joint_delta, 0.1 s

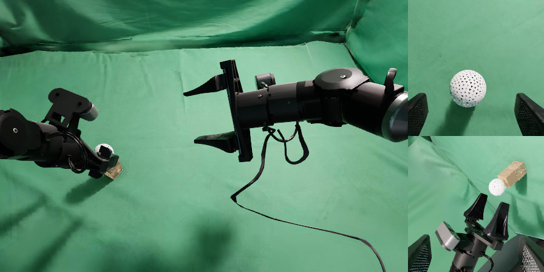R joints 24 99 -66 83 44 19, 337 23 210, 23 88 -40, -67 -15 -72, 74. L joints -9 85 -52 -14 33 33, 338 225 116, 46 -26 -85, -49 -87 0, 79. Camera 25 33 594, 58 -4 -82, -7 -100 0

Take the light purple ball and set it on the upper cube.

R500500500500500500501 L515456494511555492501
